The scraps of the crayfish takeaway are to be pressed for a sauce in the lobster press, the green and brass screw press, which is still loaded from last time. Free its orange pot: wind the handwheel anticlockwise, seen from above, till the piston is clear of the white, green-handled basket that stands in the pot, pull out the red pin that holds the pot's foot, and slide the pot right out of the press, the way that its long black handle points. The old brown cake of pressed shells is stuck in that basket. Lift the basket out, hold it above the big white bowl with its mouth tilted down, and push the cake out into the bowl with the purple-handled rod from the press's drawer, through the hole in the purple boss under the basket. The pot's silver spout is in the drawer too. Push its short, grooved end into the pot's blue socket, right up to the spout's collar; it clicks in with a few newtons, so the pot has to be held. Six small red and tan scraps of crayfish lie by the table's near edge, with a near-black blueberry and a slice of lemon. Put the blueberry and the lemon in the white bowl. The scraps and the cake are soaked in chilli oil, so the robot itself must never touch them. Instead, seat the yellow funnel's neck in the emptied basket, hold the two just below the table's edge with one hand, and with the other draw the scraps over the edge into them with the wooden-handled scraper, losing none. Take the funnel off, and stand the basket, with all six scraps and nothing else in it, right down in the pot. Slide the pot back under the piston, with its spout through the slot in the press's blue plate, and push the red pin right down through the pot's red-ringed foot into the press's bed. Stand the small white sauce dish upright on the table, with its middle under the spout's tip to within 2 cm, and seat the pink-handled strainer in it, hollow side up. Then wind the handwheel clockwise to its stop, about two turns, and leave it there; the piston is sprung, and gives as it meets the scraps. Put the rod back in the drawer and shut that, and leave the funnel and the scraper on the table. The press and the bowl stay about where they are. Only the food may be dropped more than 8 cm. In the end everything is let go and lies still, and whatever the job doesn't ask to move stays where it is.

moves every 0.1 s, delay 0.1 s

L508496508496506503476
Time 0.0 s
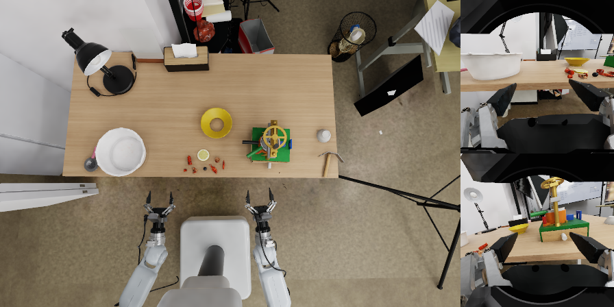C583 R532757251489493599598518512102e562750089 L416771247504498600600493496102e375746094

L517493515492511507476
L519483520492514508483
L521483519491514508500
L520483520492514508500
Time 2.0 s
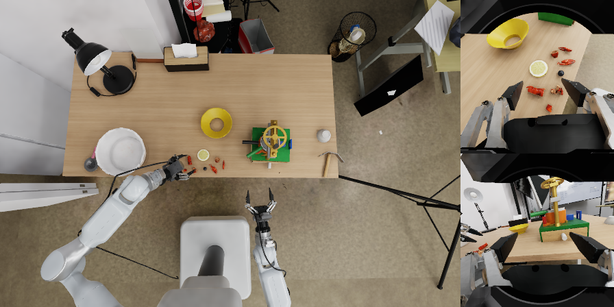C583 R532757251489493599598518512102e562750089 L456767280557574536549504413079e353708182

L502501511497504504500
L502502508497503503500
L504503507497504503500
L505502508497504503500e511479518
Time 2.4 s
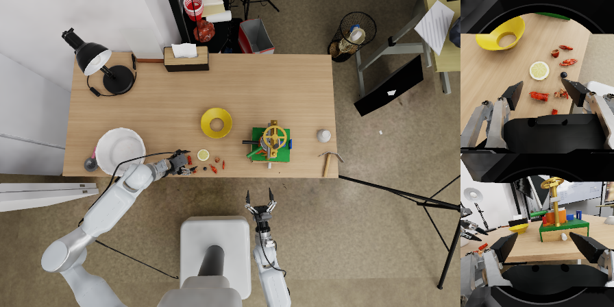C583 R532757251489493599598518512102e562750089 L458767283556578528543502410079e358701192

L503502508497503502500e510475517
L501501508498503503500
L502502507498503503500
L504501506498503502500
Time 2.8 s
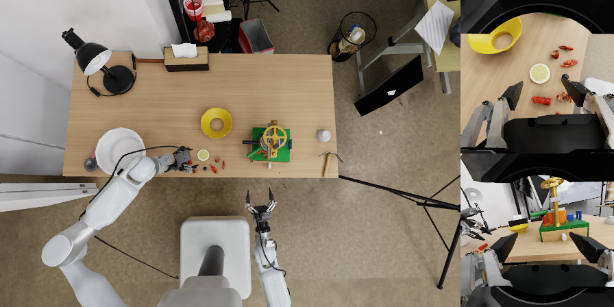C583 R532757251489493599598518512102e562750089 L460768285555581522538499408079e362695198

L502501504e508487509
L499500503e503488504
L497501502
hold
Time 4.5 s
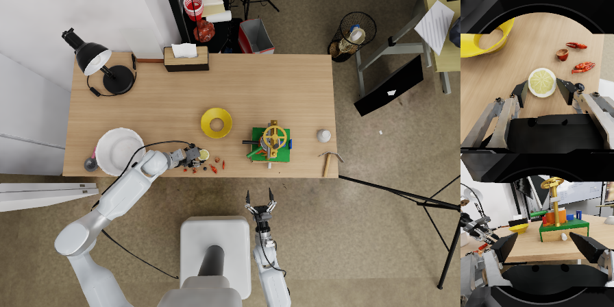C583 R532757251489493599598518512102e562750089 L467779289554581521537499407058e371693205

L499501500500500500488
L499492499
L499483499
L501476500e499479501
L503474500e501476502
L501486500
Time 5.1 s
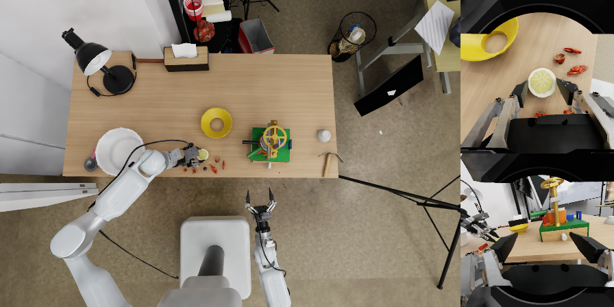C583 R532757251489493599598518512102e562750089 L466772289554581521537499407058e370689205

L501495499
L500501498
hold
hold
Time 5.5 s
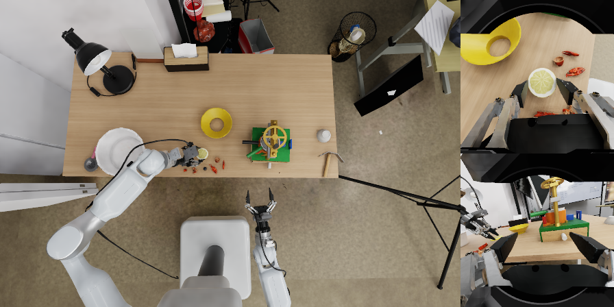C583 R532757251489493599598518512102e562750089 L467771289554581521537499407058e369686204

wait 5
L487494500
L473489501
L463486505
L475491504e493485494
L475491504e494484494
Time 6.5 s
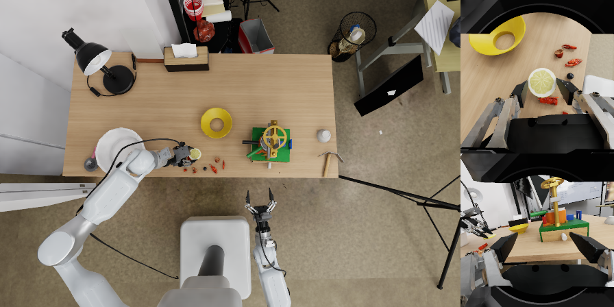C583 R532757251489493599598518512102e562750089 L456767289555581520537498407058e365683201

L469489504
L462487506
L473491505
L474490504
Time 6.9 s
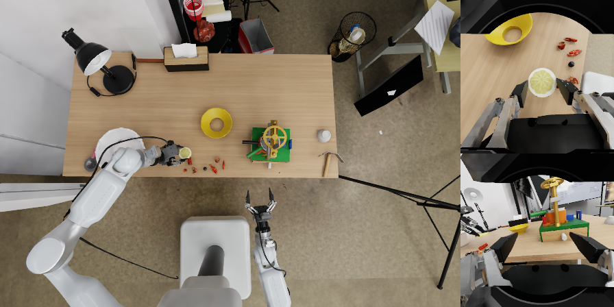C583 R532757251489493599598518512102e562750089 L445763289554581521537499407058e362678197

L470488503
L462486507e492489490
L474491505e496490494
L474491504
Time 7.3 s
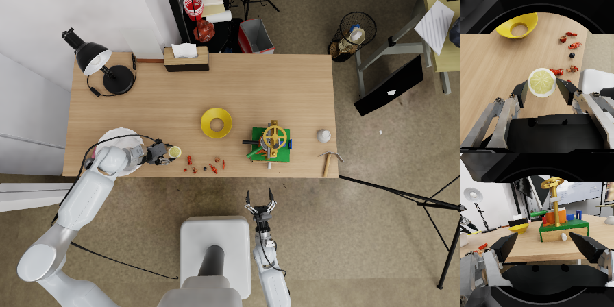C583 R532757251489493599598518512102e562750089 L433758290554581521537499407058e359675194

L470489503
L461486506
L473490505
L474490505
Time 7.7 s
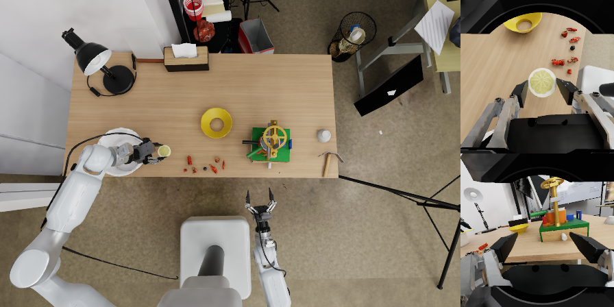C583 R532757251489493599598518512102e562750089 L422754291555581521537499407058e356673191

L470489503
L461486506
L472491505
L473491505
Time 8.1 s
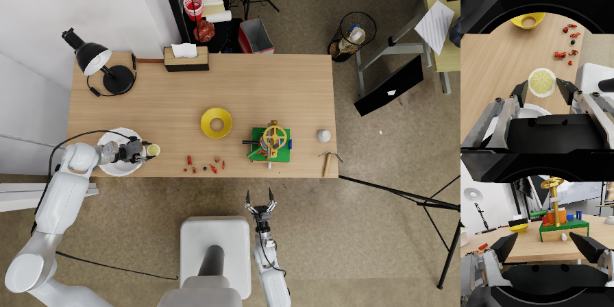C583 R532757251489493599598518512102e562750089 L411750291555581521537499407058e355672189

L469489503
L461486506
L472490505
L472492504
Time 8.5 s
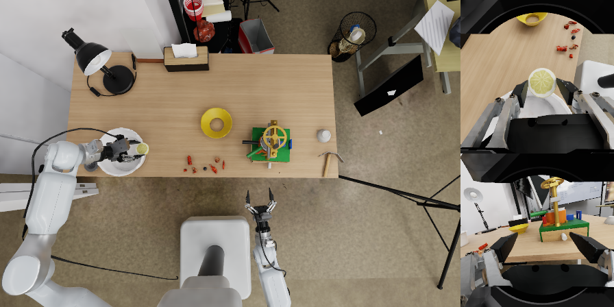C583 R532757251489493599598518512102e562750089 L400746292555581520537499407058e354671188

L467492503
L463492505
L467503505
L470515504
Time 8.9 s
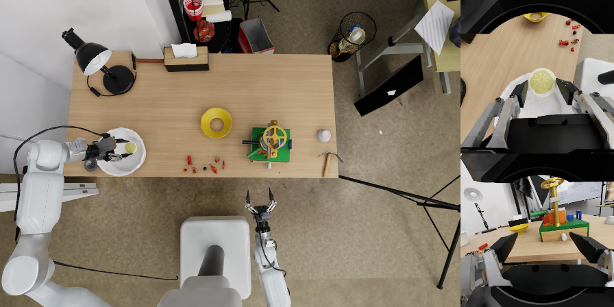C583 R532757251489493599598518512102e562750089 L388743293555581521536499407058e355672189

L479529502
L487536502
L494536500
L497530500
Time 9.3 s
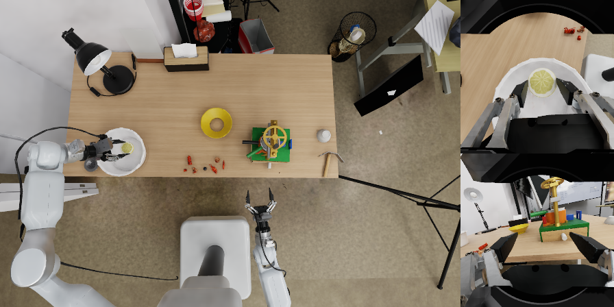C583 R532757251489493599598518512102e562750089 L382756293555581520537499407058e356677191

L498523501
L500519501
L499515501
L499512501
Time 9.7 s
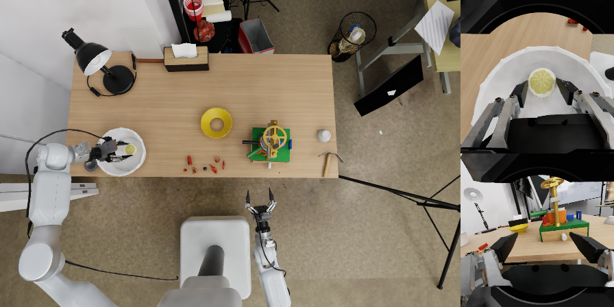C583 R532757251489493599598518512102e562750089 L382764293554581520537499407058e356680192

L500510502
L500509502
L500508502
L499507502
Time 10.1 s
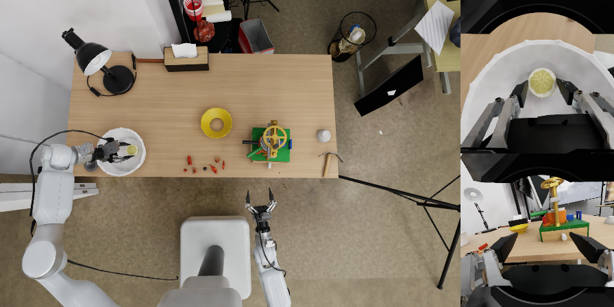C583 R532757251489493599598518512102e562750089 L382768293554581520537499407058e357682193

L499507502
L499505502
L500503501
hold
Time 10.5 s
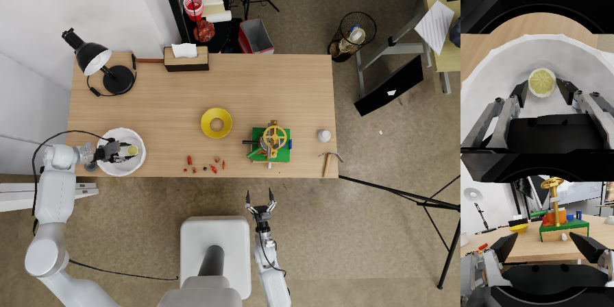C583 R532757251489493599598518512102e562750089 L382769293554581520537499407058e357683193

hold
hold
L500500501500500500515
L500500501500500500515
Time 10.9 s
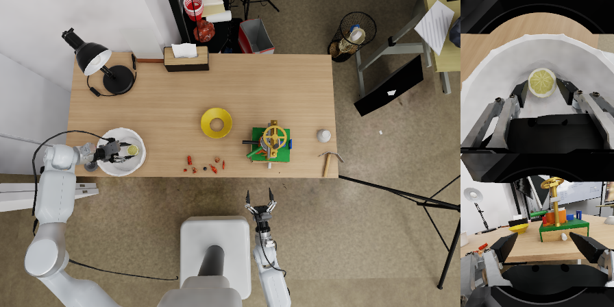C583 R532757251489493599598518512102e562750089 L382769293554581521537499407060e357683193

L500500501500500500512
hold
hold
hold
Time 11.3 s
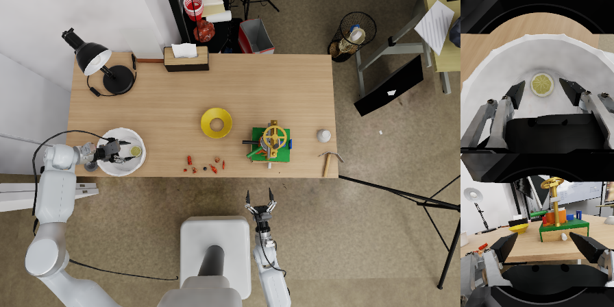C583 R532757251489493599598518512102e562750089 L382769293554581521537499407071e357682193

hold
L500483500
L500466500
L512457498501501500460
L525460493500502501460
L541465488500504500469
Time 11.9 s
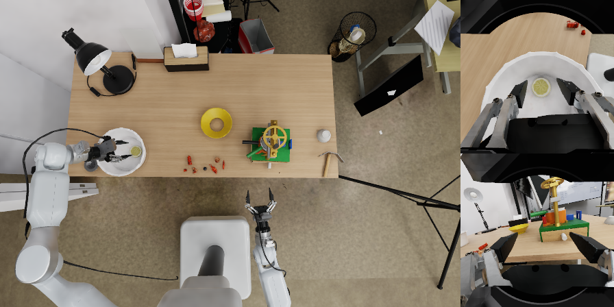C583 R532757251489493599598518512102e562750089 L386755292554582520537498407042e355676190

L548467486500504500488
L545480486500504500500
L541489488501504500500
L535496488500503500500
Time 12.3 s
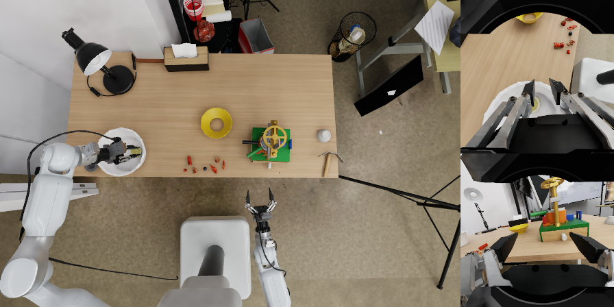C583 R532757251489493599598518512102e562750089 L403747288555582518533499405031e353671186

L535502488500503500500
L535507489
L536511487500503500500
L524508490
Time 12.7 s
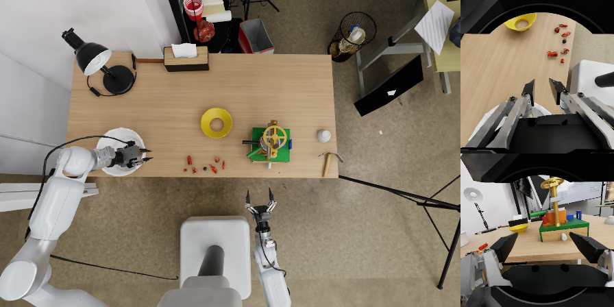C583 R532757251489493599598518512102e562750089 L416748284556581517530499405031e352671186

L524510491e500508503
L529512492500501500500e501509504
L536515487499503500500
L526510490
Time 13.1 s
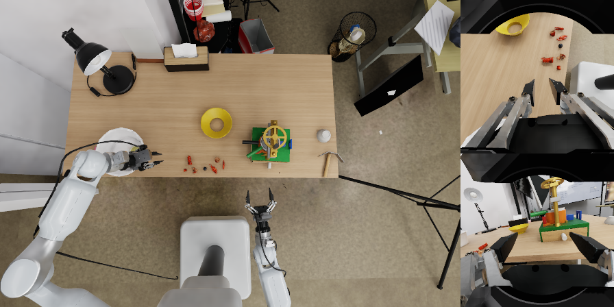C583 R532757251489493599598518512102e562750089 L427753281556581515528499404031e353673187

L525510491500502500500
L529512491500502500500
L536515487499503500500
L525510490
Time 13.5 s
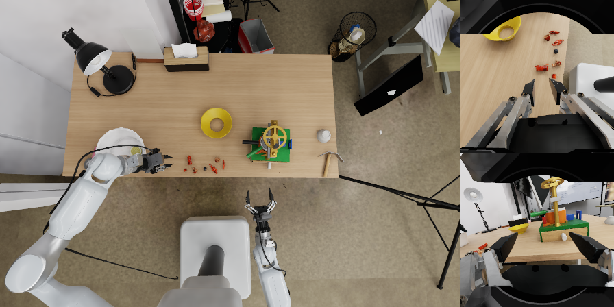C583 R532757251489493599598518512102e562750089 L438757278556581514525499403031e355674189

L524510491500502500500
L529512491
L535514487499503500500
L525510489
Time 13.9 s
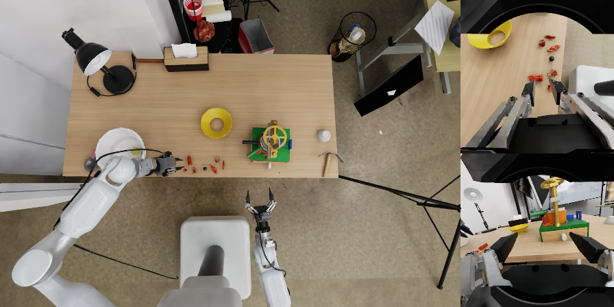C583 R532757251489493599598518512102e562750089 L449761274557581513523499403031e357676192

L519508493
L518508494500501501500
L519508492
L515506494
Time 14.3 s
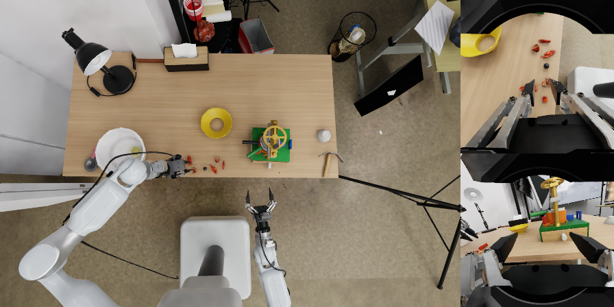C583 R532757251489493599598518512102e562750089 L456764272556582512522499402031e360677195

L511505496e506493505
L509504496500501500500e506491505
L506504496
L506503497
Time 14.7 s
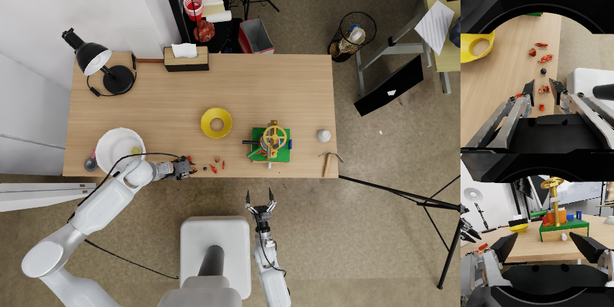C583 R532757251489493599598518512102e562750089 L460766271557582511521499402031e362676197

L507503497
L507504496
L505503497e505493503
L503501498e504493503
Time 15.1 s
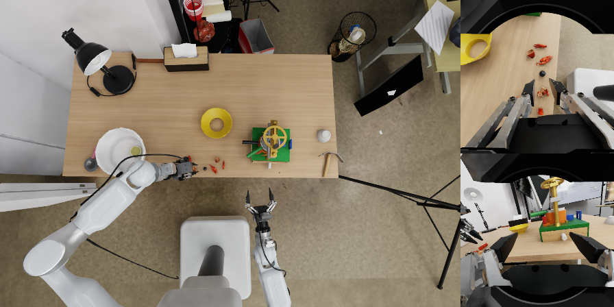C583 R532757251489493599598518512102e562750089 L463767270557581511521498402031e363675198

hold
hold
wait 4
L505511500
L511522501
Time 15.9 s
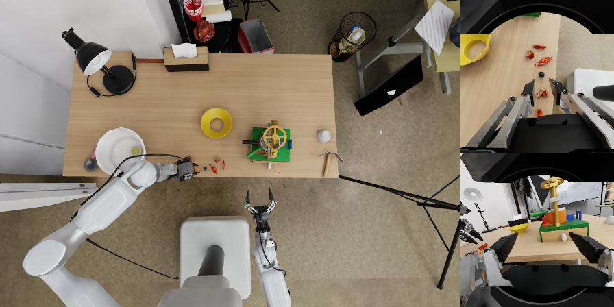C583 R532757251489493599598518512102e562750089 L463768270557582512521499402031e364675199

L514526500
L512523502
L509517503
L507512502
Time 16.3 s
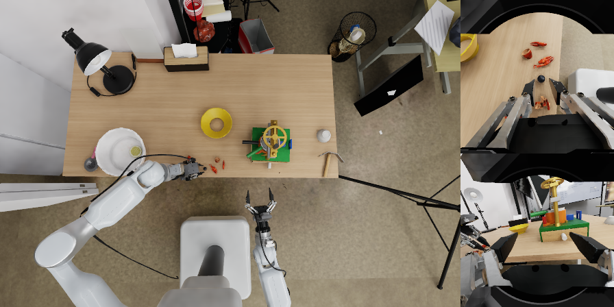C583 R532757251489493599598518512102e562750089 L468777270556582511520499402031e367678202

L504506502500500499477
L502502502500500499477
L500500502500500500485e503496502
L500500501500500500494e503496502
